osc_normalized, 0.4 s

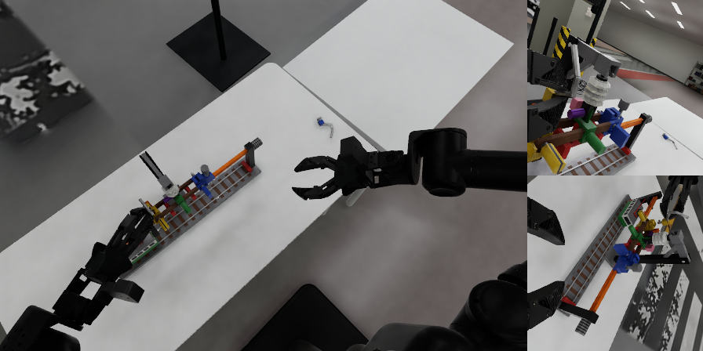R 414 -277 268, 65 50 -57, 61 -80 -1, 46. L 617 62 252, 38 -89 -25, -47 5 -88, 6. Camera 242 6 1053, 28 -27 -92, -69 -72 0

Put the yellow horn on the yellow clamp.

[0.000, 0.000, 0.000, 0.000, 0.000, 0.000, -0.08, 0.001, -0.004, -0.031, -0.005, -0.014, 0.000, 1.00]
